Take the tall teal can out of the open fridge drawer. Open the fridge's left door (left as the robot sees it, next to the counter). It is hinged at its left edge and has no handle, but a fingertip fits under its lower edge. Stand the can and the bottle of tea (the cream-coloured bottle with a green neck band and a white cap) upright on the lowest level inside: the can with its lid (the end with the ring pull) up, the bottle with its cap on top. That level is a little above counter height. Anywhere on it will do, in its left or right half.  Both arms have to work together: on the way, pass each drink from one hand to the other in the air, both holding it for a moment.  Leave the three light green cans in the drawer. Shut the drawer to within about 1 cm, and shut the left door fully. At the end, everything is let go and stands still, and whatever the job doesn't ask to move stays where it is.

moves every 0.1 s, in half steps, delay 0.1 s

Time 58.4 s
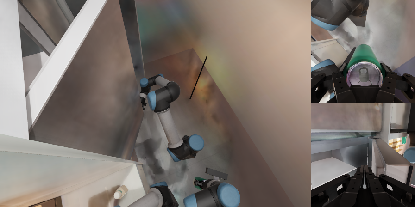C568 R457813350465493406594500465001 L566729222500600501595500469059

R544506493500510500499
R545506491500510500499
R545506491500510500499
R547506493500510500499
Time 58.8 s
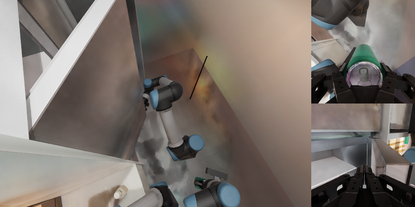C568 R462813349461494408592500461001 L566729222500600501595500469059

R541506493500508500499
R540506491500508500499
R541504490499510501499
R542504488499510501499
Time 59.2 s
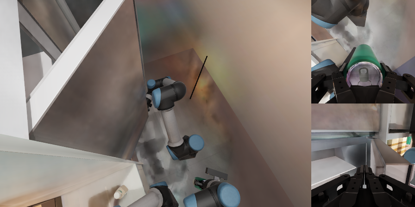C568 R468813348458494410591500458001 L566729222500600501595500469059

R545504488500510500499
R547504487500510500499
R547506487500510500499
R540506488500510500499
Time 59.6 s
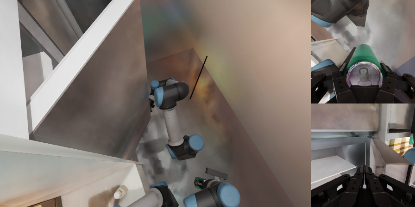C568 R473813347454493411589500454001 L566729222500600501595500469059

R540506486500510500499
R540504486500510500499
R541504484500510500499
R544504484500510500499
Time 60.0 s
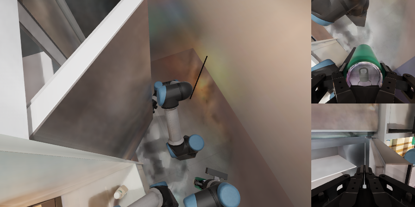C568 R478813345450493413587500450001 L566729222500600501595500469059

R545504483500510500499
R545504483500510500499
R538506484500508500499
R539506483500508500499
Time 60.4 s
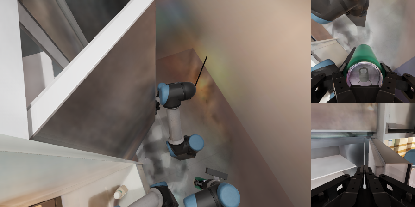C568 R483813344447493416585500447001 L566729222500600501595500469059

R538506481500508500499
R539504480500510500499
R542504480500510500499
R544504478500510500499
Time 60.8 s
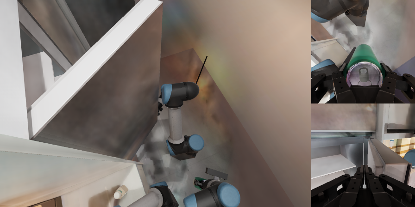C568 R489813341443494418582500443001 L566729222500600501595500469059

R544504478500510500499
R537504480500510500499
R537504480500510500499
R535504479500510500499
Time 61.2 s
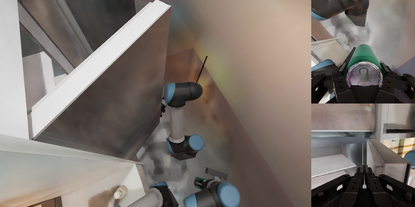C568 R493813339440494420580500440001 L566729222500600501595500469059

R538504476499510501499
R539504474499510501499
R542504474499510501499
R542504474500510500499
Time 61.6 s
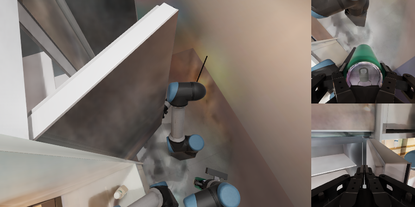C568 R498813336437493423577500437001 L566729222500600501595500469059

R535504479500508500499
R521478507500506500499
R509454534
R510430564500502500540
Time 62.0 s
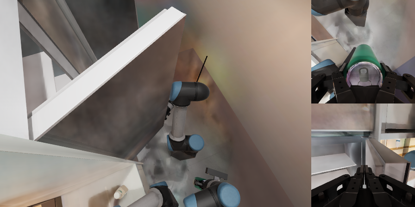C568 R502812335434493425575501434001 L566729222500600501595500469059

R515414585499502499540
R513430572500500500540
R512452554500500500540
R507472532500500500540
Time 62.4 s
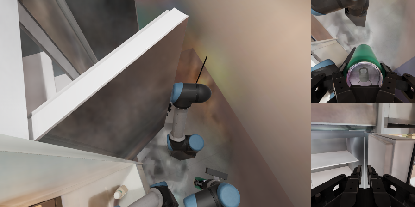C568 R503803343434493425575500434020 L566729222500600501595500469059

R503488517500500500540
R501496510500500500540
R500500506500500500540
R500502503500500500536
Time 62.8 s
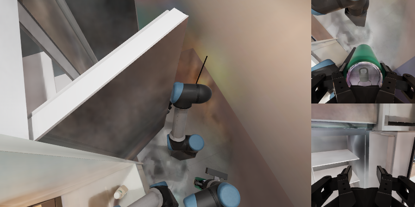C568 R504801345434493425575500434055 L566729222500600501595500469059

R500502500500500500523
R500502500500500500509
hold
hold
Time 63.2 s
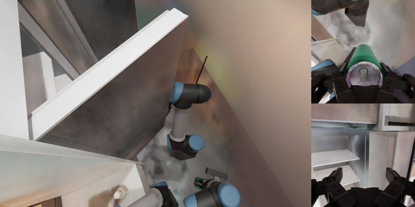C568 R504800346434493425575501434084 L566729222500600501595500469059

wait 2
R500502506
R500502523501502499500
R502502552504506499500
R503500588507508499500
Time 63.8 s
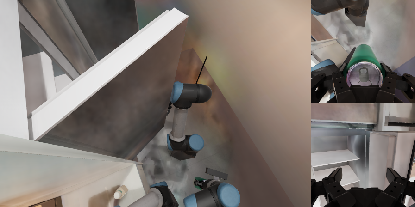C568 R504801347434494425575501434085 L566729222500600501595500469059

R508498626511512497500
R512496661516516498500
R518490695518520498500
R524484723521524498500
